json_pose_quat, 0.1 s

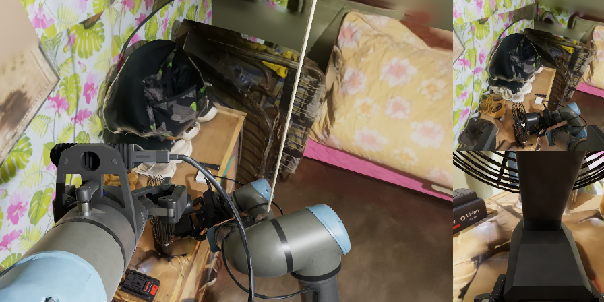R 447 143 27, -39 83 -40, 90 43 0, 70. L 217 79 814, 70 13 -70, 18 -98 0, 87. Camera -9 -90 1313, 51 9 -85, 18 -98 0
{"right": {"position": [0.447, 0.143, 0.027], "rotation": [0.463, -0.449, -0.706, -0.292], "gripper": 0.070}, "left": {"position": [0.217, 0.079, 0.814], "rotation": [0.036, -0.920, -0.081, -0.383], "gripper": 0.087}}

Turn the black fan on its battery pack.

{"right": {"position": [0.450, 0.142, 0.027], "rotation": [0.462, -0.444, -0.712, -0.286], "gripper": 0.059}, "left": {"rotation": [0.036, -0.919, -0.081, -0.383]}}
